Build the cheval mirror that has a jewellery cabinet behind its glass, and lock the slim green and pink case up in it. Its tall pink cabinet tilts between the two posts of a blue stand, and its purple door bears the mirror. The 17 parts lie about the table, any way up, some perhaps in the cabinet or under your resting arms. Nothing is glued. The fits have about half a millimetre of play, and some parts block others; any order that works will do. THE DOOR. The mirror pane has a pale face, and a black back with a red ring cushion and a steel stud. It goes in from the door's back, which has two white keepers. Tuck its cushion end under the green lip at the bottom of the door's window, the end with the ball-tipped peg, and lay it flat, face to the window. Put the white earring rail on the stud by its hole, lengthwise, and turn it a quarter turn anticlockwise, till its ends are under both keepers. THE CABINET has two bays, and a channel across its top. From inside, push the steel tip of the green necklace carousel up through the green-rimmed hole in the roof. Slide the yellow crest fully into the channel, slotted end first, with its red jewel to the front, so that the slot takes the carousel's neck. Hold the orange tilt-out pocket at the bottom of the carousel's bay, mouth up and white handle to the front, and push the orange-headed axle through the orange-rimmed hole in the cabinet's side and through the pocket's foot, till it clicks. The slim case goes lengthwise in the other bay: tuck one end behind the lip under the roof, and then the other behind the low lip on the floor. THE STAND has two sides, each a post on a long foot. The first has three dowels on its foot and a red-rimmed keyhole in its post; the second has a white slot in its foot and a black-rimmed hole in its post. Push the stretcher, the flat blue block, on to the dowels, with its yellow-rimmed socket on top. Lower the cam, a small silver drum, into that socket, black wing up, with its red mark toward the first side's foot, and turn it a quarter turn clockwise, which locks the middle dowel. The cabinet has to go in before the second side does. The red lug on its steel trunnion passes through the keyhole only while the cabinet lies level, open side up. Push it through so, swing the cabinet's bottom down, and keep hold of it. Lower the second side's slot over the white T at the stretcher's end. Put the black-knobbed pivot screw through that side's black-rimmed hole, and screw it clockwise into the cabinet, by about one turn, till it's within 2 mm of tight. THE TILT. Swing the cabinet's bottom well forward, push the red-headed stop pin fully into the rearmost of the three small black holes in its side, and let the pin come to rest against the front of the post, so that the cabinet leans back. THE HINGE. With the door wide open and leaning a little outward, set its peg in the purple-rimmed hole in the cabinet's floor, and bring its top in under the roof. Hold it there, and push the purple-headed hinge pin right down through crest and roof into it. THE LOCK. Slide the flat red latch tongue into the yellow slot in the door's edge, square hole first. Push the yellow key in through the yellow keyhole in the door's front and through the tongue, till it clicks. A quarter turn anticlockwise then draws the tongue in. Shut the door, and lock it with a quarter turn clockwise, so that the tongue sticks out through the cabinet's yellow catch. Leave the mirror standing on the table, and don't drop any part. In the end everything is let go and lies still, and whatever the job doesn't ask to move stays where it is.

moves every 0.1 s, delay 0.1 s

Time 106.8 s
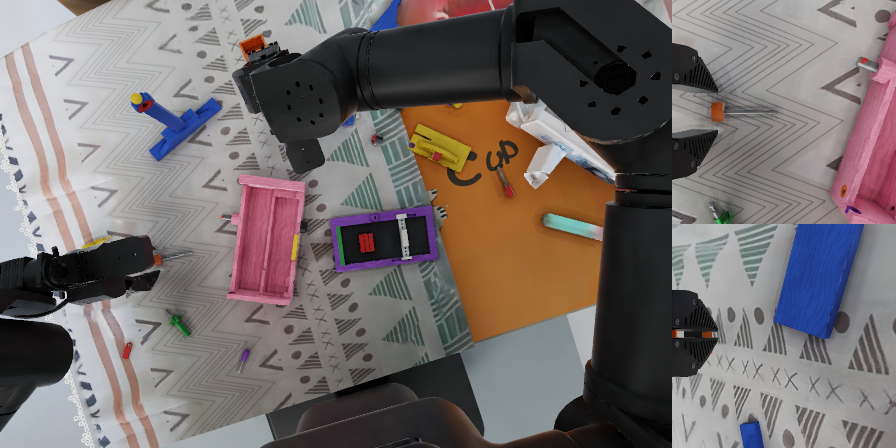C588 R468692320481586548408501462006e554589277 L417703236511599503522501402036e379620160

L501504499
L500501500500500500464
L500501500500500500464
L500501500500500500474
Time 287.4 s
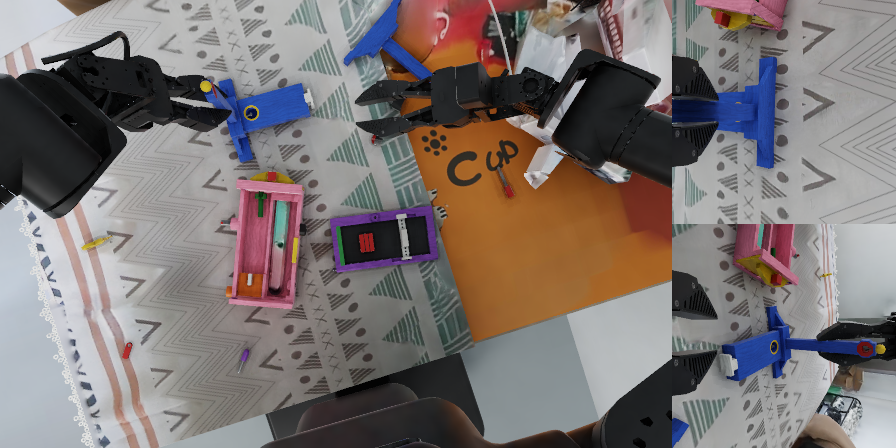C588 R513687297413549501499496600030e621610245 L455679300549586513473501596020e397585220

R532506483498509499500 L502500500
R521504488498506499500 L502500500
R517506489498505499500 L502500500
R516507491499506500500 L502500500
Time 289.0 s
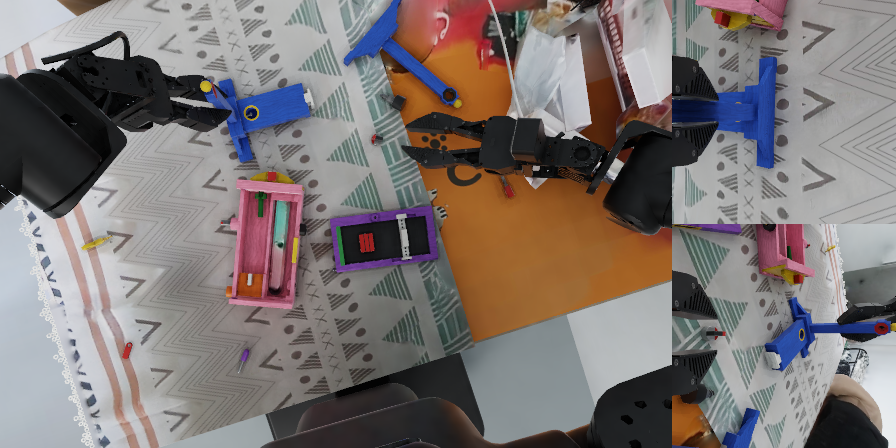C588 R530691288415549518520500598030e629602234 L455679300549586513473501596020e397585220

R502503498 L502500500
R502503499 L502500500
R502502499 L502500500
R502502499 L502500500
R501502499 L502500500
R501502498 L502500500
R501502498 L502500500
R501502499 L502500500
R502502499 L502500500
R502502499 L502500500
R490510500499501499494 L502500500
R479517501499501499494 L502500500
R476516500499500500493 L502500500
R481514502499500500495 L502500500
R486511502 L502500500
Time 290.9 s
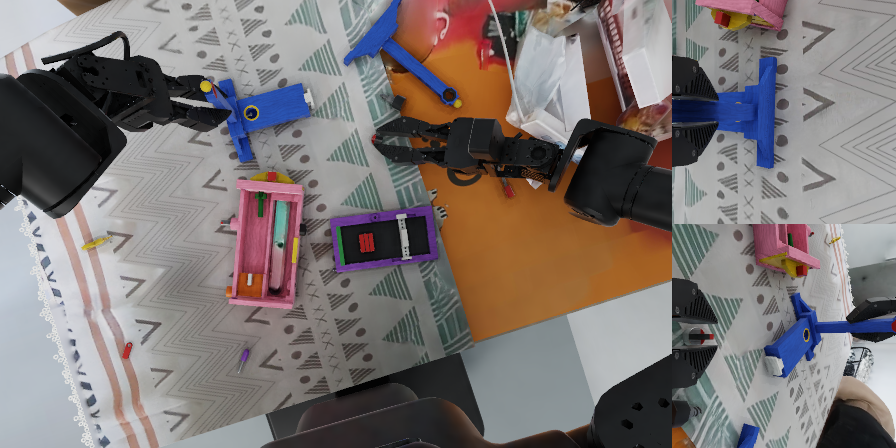C588 R519699290415550518521501598021e625609239 L455679300549586513473501596020e397585220

R500501500500500500478 L502500500
R500501500500500500486 L502500500
R500501499500500500495 L502500500
R500502499500500500495 L502500500
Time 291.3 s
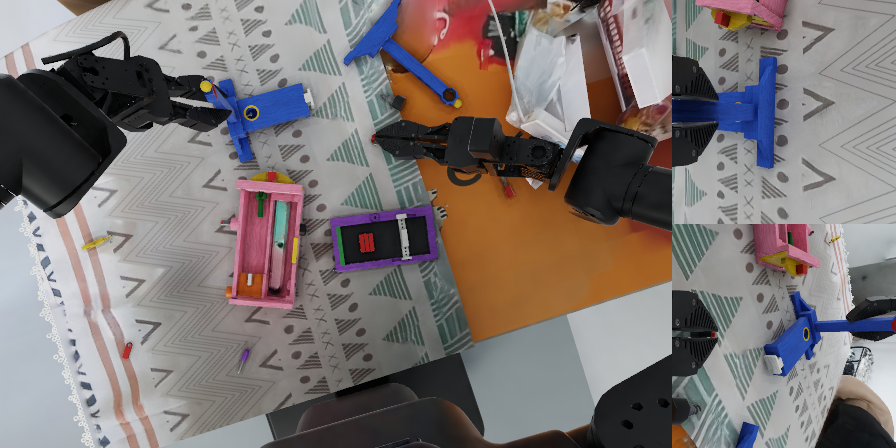C588 R519698290415549518521501598005e625609239 L455679300549586513473501596020e397585220

R500502499500500499495 L502500500
R500494499 L502500500
R500484499 L502500500
R501478501 L502500500
R501478500 L502500500
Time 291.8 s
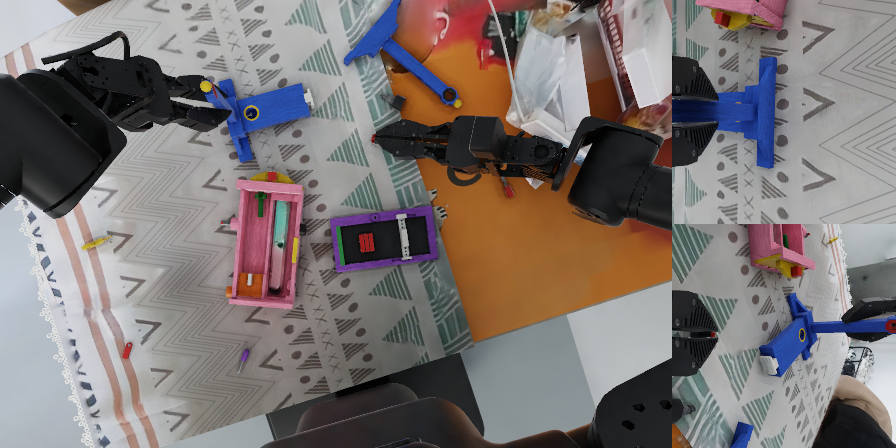C588 R519694290415550518521501598005e627607238 L455679300549586513473501596020e397585220

R501486500 L502500500
R501495500 L502500500
R501501500 L502500500
L502500500
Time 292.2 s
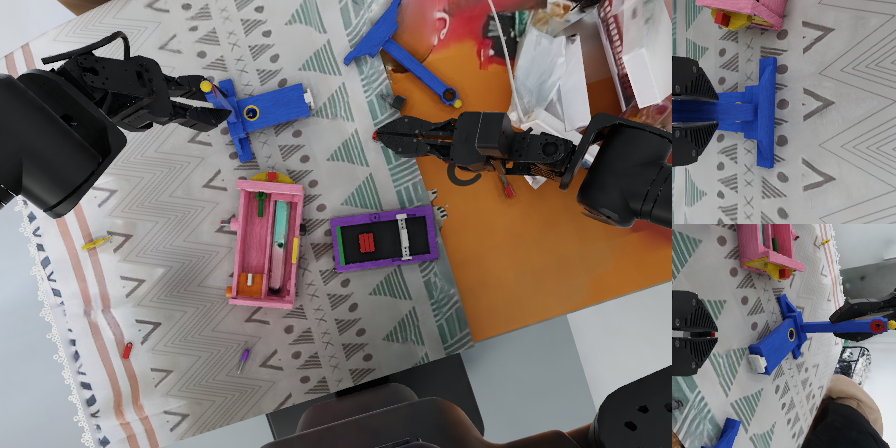C588 R519690290415550518521501598005e627604237 L455679300549586513473501596020e397585220

L502500500
L502500500
L502500500
L502500500
L502500500
L502500500
L502500500
L502500500
L502500500
R487494502501496500495 L502500500
R474487505501491499495 L502500500
R465480509502489499495 L502500500
R475484508503493500495 L502500500
R475489507503493500495 L502500500
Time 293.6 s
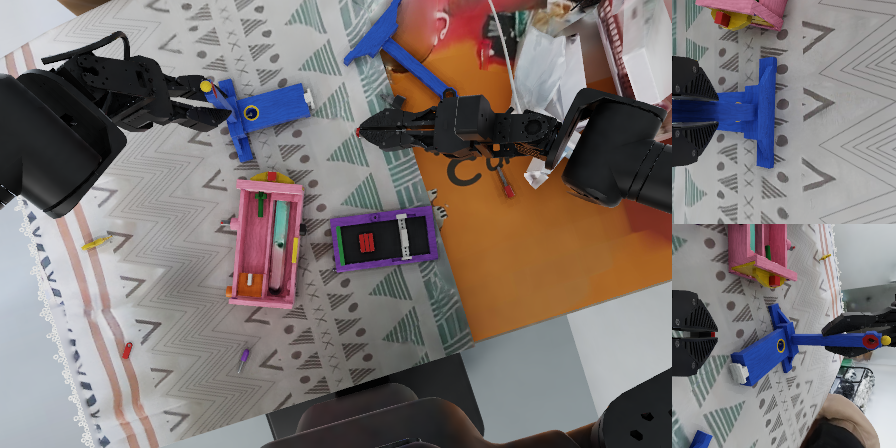C588 R509685292415551509510499600005e624607242 L455679300549586513473501596020e397585220

R470495507501491499495 L502500500
R462491510502490500495 L502500500
R474493508502493500495 L502500500
R474496507502494500495 L502500500
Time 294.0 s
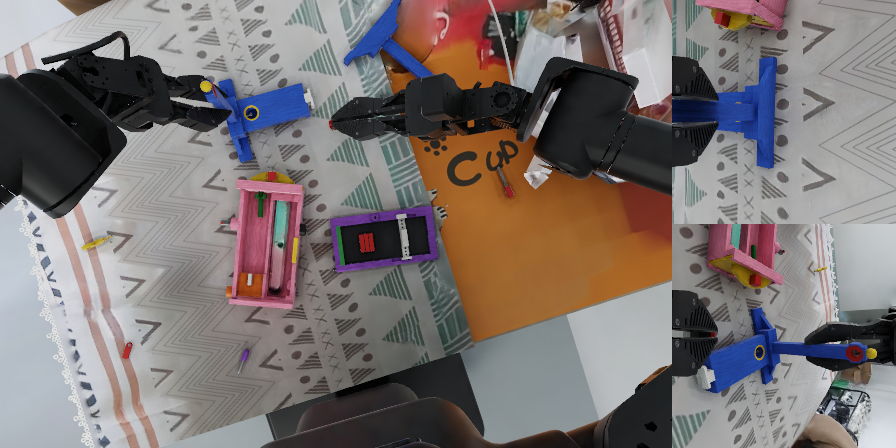C588 R498683294415552499497498600005e617611249 L455679300549586513473501596020e397585220

R469500508501493499495 L502500500
R462498508501491499495 L502500500
R474497507501495500495 L502500500
R474499507501496500495e480515511 L502500500
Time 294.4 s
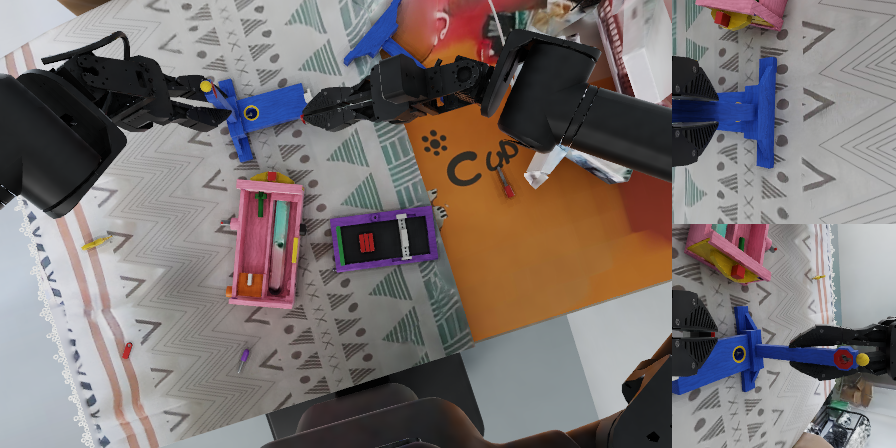C588 R486683297416554492488497599005e608616257 L455679300549586513473501596020e397585220

R470505506500494499495e472519513 L502500500
R464504505499493500495 L502500500
R475504505499496500495 L502500500
R480504505500497500495 L502500500
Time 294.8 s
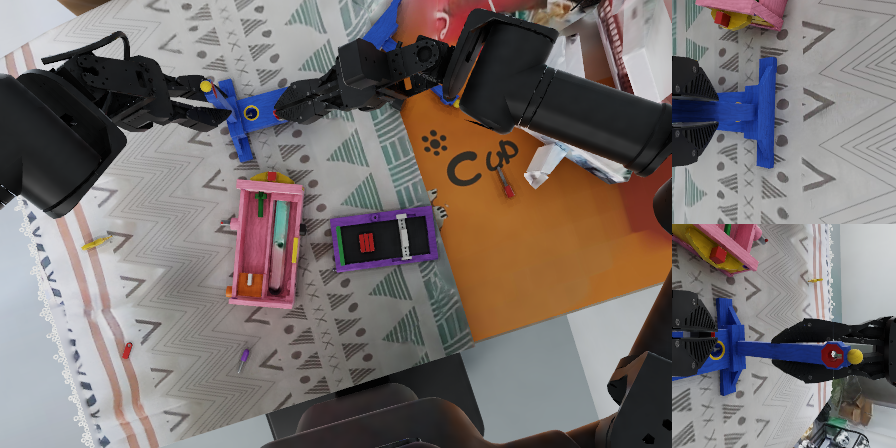C588 R475685299417554485480498598005e598621261 L455679300549586513473501596020e397585220

R482507504499497500495 L502500500
R482507502499497500495 L502500500
R486506501 L502500500
R488504501500498500495 L502500500
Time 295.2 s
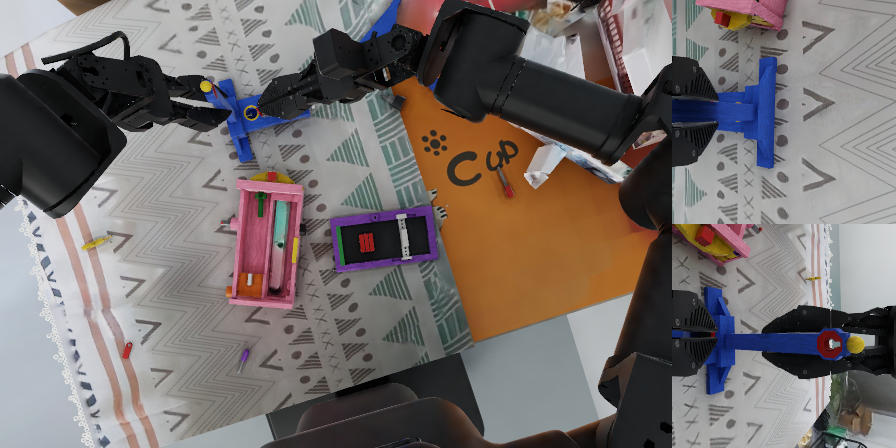C588 R469687301418554481477499597005e591624264 L455679300549586513473501596020e397585220

R490504500 L502500500
R492504500499499500495 L502500500
R493504500 L502500500
R493503500500498500495 L502500500
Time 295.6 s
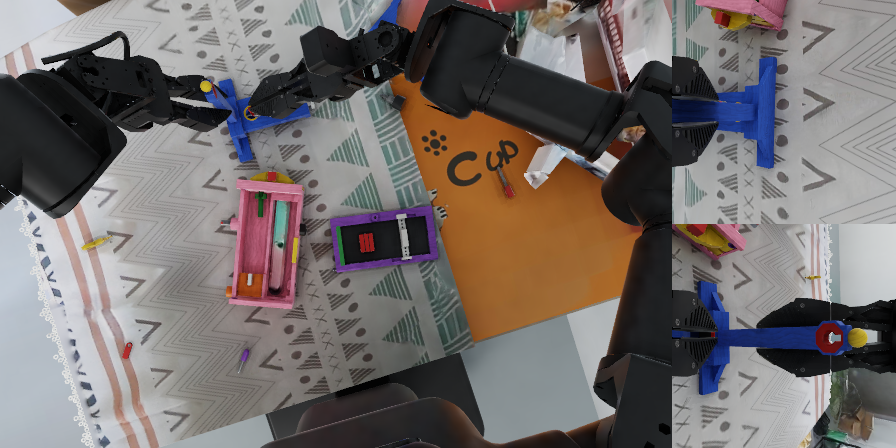C588 R466689301419554480476501597005e587625265 L455679300549586513473501596020e397585220

R493502499 L502500500
R494502500 L502500500
R497502499 L502500500
R498501499 L502500500
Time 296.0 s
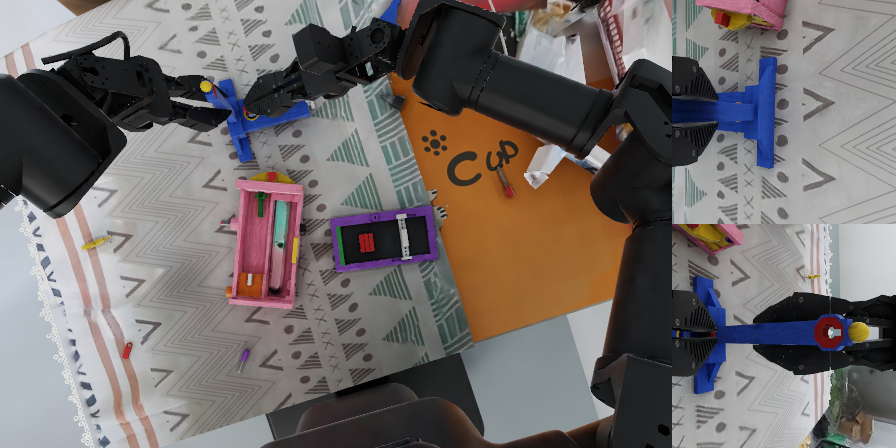C588 R464689301419554478475501597005e585626266 L455679300549586513473501596020e397585220

L502500500
R499501498 L502500500
R500501498 L502500500
L502500500
R499501498 L502500500
R499501498 L502500500
L502500500
L502500500
L502500500
L502500500
L502500500
L502500500
L502500500
L502500500
R500503500499500501495 L502500500
R500506500 L502500500
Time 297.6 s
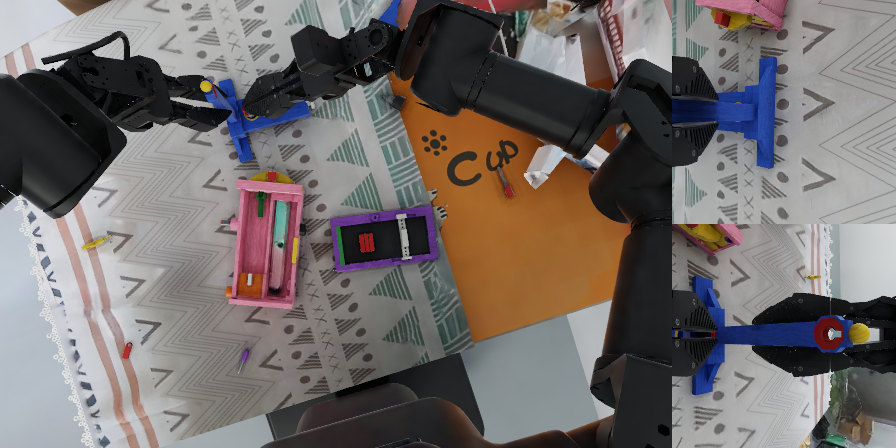C588 R463689301418554478474500597005e584626266 L455679300549586513473501596020e397585220

R501507500499500501495 L502500500
R501503500 L502500500
R501502501 L502500500
L502500500
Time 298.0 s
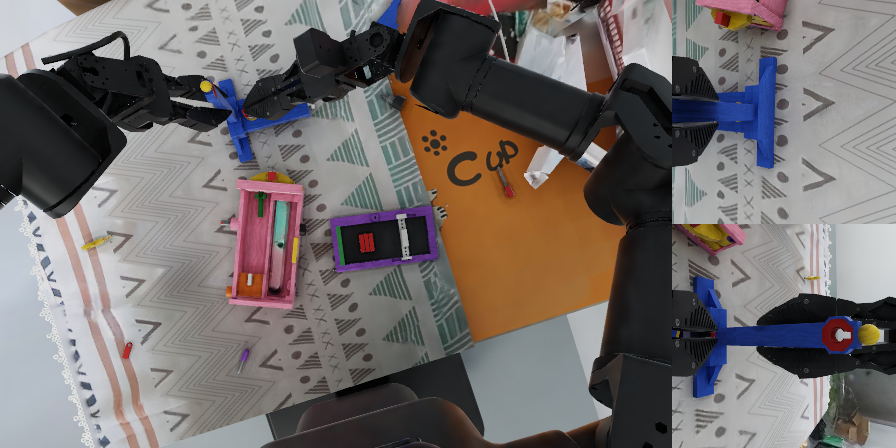C588 R463691301418553478474501597005e584627266 L455679300549586513473501596020e397585220

L502500500
L502500500
L502500500
L502500500
L502500500
L502500500
L502500500
L502500500
L502500500
L502500500
L502500500
R501500501 L502500500
L502500500
L502500500
L502500500
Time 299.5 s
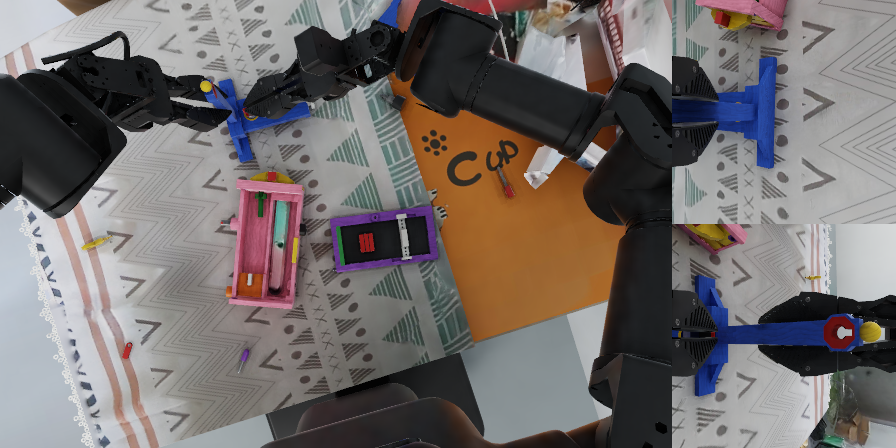C588 R464691301418553478474501597005e583627266 L455679300549586513473501596020e397585220

L502500500
L502500500
L502500500
L502500500
L502500500
L502500500
L502500500
L502500500
L502500500
L502500500
R500500500 L502500500
R499501500 L502500500
L502500500
L502500500
L502500500
L502500500
L502500500
L502500500
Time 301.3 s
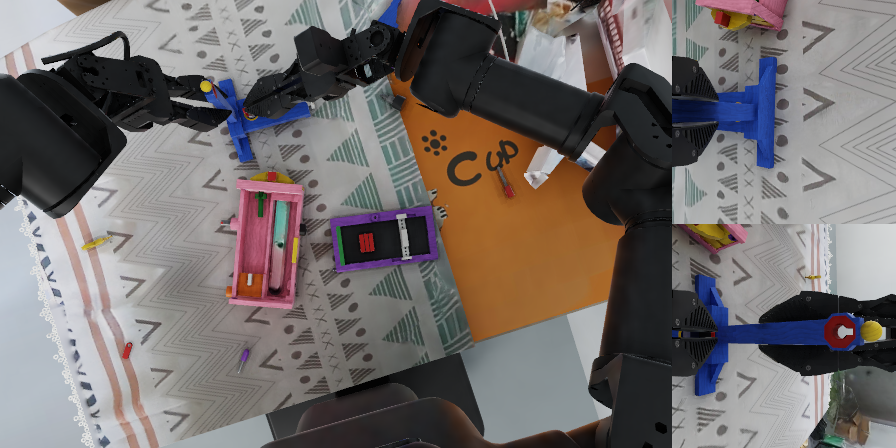C588 R463691301418553477474501597005e583627266 L455679300549586513473501596020e397585220

L502500500
L502500500
L502500500
L502500500
L502500500
L502500500
L502500500
R500502500 L502500500
R500504500 L502500500
R501506500500499500495 L502500500
R501506499 L502500500
R501505499 L502500500
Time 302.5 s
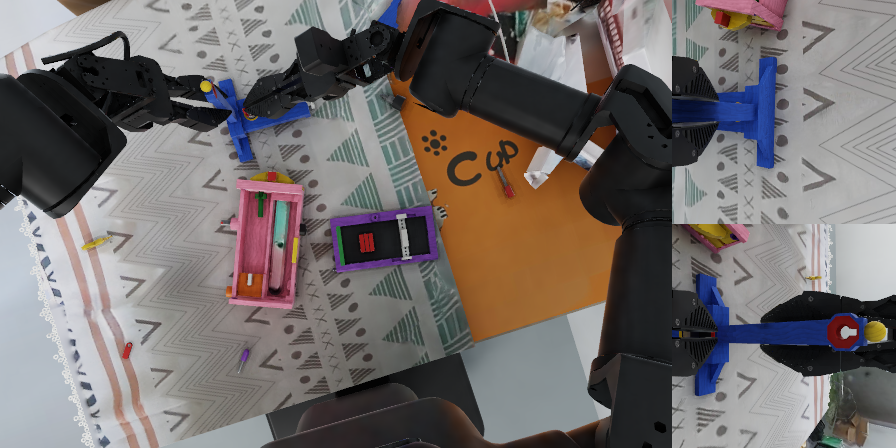C588 R463692301418552477473500596005e583628265 L455679300549586513473501596020e397585220

R500505499 L502500500
R500505499 L502500500
R501505499 L502500500
R501505499 L502500500
R500505499 L502500500
R500505499 L502500500
R501505499 L502500500
R501505499 L502500500
R500505499 L502500500
R500505499 L502500500
R501505499 L502500500
R501505499 L502500500
R501503499 L502500500
R501502499 L502500500
R502500499 L502500500
R502499499 L502500500
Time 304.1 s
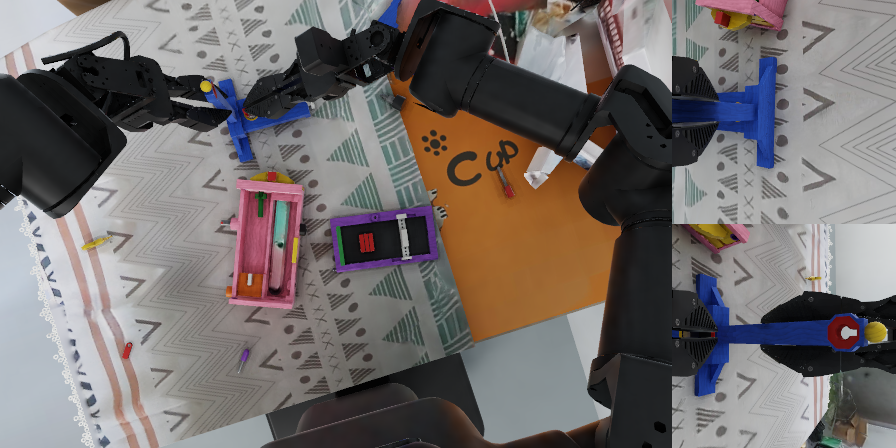C588 R463692301418552477473500596005e583628265 L455679300549586513473501596020e397585220

R502500500 L502500500
R501503500 L502500500
R501505500 L502500500
R501506499 L502500500
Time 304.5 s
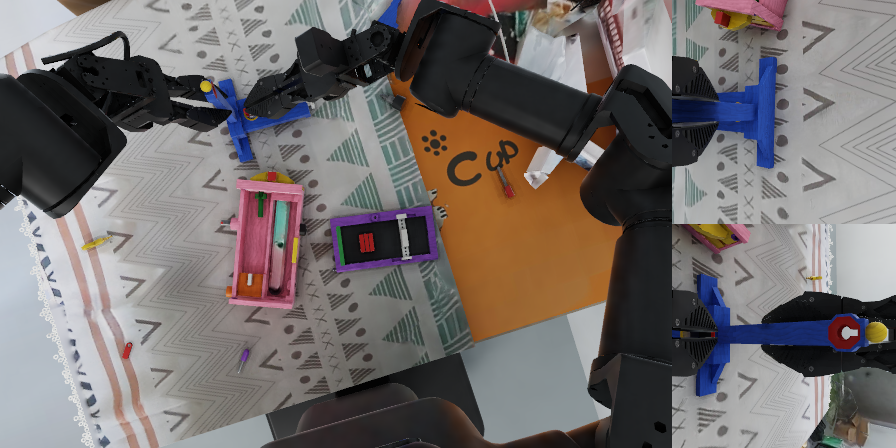C588 R464693301418552477473500596005e583628265 L455679300549586513473501596020e397585220

R501504499 L502500500
R501502499 L502500500
L502500500
L502500500
L502500500
L502500500
L502500500
L502500500
L502500500
L502500500
L502500500
L502500500
L502500500
R501503500 L502500500
R500506500500500501495 L502500500
R500507500 L502500500
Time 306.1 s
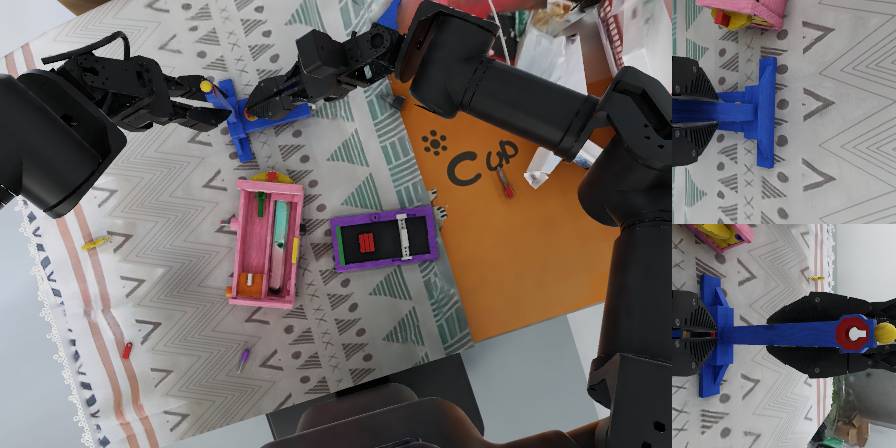C588 R464694301418552477473500596005e582629265 L455679300549586513473501596020e397585220

R500505500 L502500500
R499502500 L502500500
L502500500
L502500500
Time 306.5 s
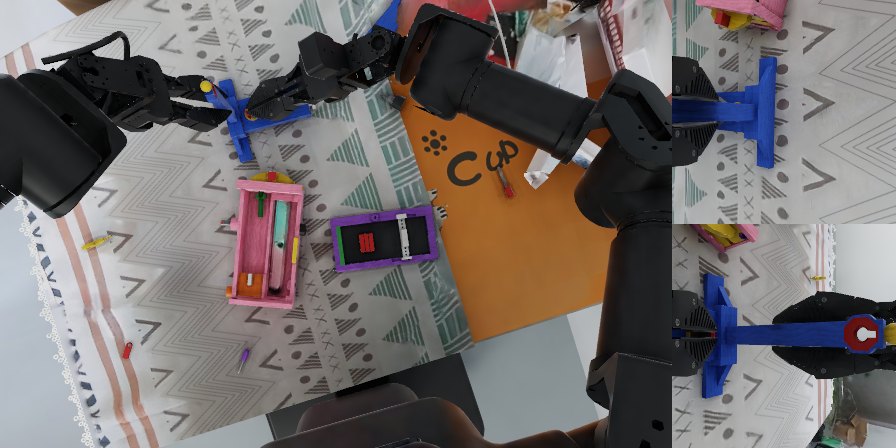C588 R464695301418552477473500596005e583629264 L455679300549586513473501596020e397585220

L502500500
L502500500
L502500500
L502500500
L502500500
L502500500
L502500500
L502500500
L502500500
R500501500499507501495 L502500500
R500501499499514501495 L502500500
R501501499500518500495 L502500500
R501500499500519500495 L502500500
R501500499500519500495 L502500500
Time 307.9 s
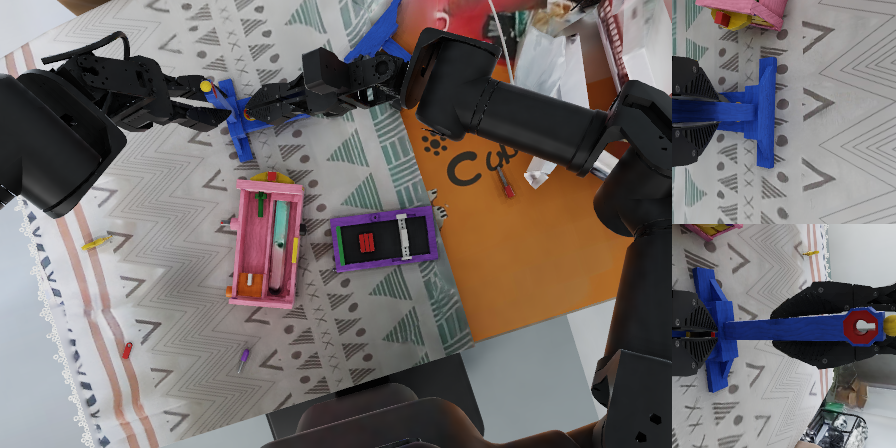C588 R464695301414551496496501600005e589630261 L455679300549586513473501596020e397585220

R501501499500519500495 L502500500
R501501499500519500495 L502500500
R501501499500519500495 L502500500
R501501499500518499495 L503500500
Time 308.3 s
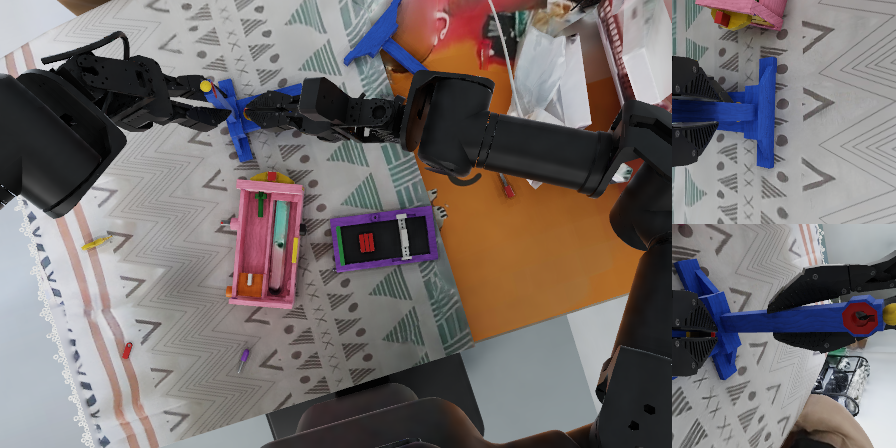C588 R463695301416550521524500597005e594633257 L455679300549586513473501596020e397585220

R501501499499518499495e500517487 L503500500
R500501499499519500495e496520486 L503500500
R500501499499519500495 L503500500
R500501499500518500495 L503500500
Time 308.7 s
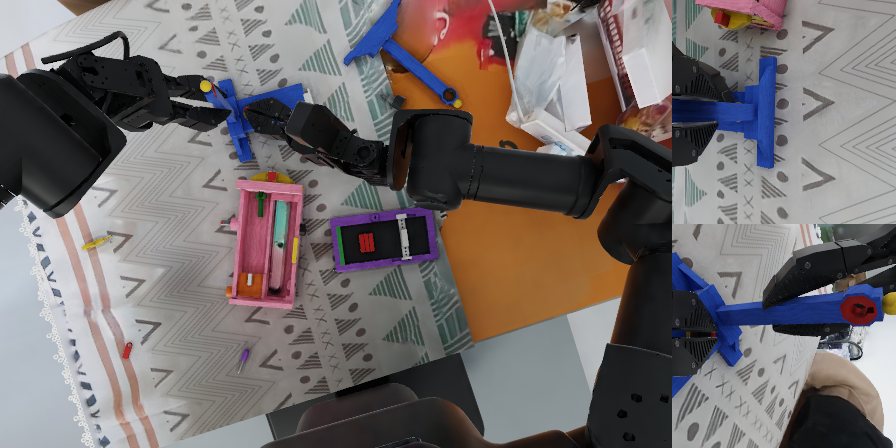C588 R463695301425551543549500587005e592639253 L455679300549586513473501596020e397585220

R500501499500519500495 L503500500
R500501499499519500495 L503500500
R500501499499518500495 L503500500
R500501499499518500495 L503500500
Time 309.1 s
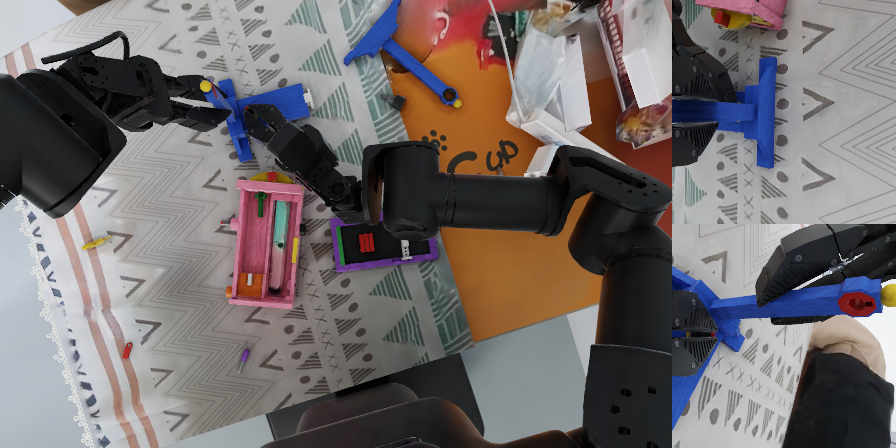C588 R464695301440551562571499570005e585647249 L455679300549586513473501596020e397585220

R499501499499519500495e473525481 L503500500
R498501500499519501495e470525479 L503500500
R499501500499519501495 L503500500
R499501500499519500495 L502500500
